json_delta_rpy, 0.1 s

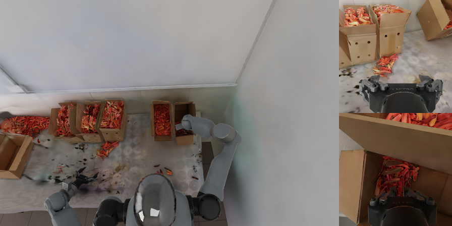R 642 -199 114, 39 4 -92, 88 25 39, 18. L 302 467 192, 76 -31 -57, -38 -93 0, 102. Camera -84 -37 1446, 55 -4 -83, -6 -100 1

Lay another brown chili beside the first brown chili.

{"right": {"grip": 0.23}}
